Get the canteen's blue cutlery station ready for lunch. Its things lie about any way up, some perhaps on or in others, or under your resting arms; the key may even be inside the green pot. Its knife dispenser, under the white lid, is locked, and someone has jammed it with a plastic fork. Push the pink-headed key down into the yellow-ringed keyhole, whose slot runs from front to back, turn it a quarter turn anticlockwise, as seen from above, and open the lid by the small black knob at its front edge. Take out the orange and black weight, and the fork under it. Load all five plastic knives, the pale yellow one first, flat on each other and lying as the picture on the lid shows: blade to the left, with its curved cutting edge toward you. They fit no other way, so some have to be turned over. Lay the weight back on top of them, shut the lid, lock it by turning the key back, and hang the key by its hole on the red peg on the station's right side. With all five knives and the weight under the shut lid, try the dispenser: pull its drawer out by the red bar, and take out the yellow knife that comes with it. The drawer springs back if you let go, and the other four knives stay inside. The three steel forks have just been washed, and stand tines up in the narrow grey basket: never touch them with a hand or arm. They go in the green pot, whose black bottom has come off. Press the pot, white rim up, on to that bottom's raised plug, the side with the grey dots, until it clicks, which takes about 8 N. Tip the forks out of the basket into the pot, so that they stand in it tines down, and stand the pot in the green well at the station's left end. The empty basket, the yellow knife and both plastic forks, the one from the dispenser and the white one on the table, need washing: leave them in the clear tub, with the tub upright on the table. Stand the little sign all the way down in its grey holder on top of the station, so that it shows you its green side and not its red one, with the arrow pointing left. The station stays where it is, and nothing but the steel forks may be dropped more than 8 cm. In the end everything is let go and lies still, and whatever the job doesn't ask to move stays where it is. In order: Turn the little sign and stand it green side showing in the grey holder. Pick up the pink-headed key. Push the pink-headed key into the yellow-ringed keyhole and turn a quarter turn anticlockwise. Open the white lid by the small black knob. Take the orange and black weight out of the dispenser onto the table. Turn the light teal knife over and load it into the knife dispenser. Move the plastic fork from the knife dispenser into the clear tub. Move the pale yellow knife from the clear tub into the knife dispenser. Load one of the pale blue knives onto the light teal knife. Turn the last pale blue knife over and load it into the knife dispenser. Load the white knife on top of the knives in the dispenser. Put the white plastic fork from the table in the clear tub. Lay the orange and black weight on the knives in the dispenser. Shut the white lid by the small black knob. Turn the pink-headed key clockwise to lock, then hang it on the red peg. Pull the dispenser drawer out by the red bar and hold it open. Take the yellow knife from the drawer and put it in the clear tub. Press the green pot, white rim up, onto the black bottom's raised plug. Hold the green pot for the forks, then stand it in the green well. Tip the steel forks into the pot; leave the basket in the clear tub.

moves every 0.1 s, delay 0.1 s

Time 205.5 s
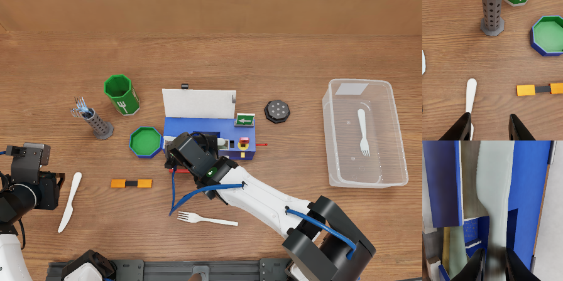C570 R493695319495576565497435576017 L412668288506582557600499492030

R500524491471499506500
R499523491471499507500
R500524491470500508500
R501525491469501508500
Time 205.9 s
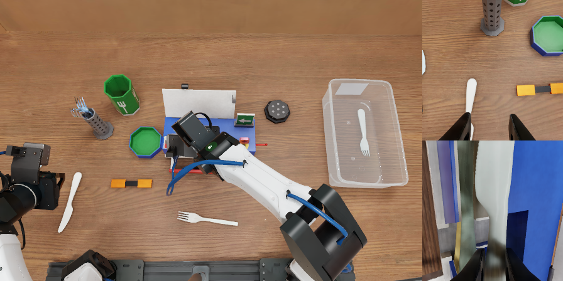C570 R494696319493590544499456590017 L412668288506582557600499492030

R501526491469501508500
R501528491469502508500
R502529491469502508500
R502532490476501506500
